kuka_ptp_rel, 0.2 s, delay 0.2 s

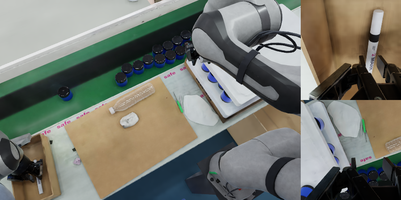R joints -6 -39 1 -143 1 106 16, 350 -328 355, 1 0 -100, 36 93 1, 50. L joints -6 13 19 -145 5 137 -165, 349 415 27, -35 4 -93, -11 -99 -1, 28. Camera 74 23 970, 35 -19 -92, -48 -88 0

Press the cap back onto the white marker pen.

R: GRIP(50.2)
L: PTP_REL {A1 0.39, A2 -5.81, A3 0.02, A4 0.19, A5 1.56, A6 -5.78, A7 -0.04}
L: GRIP(27.6)
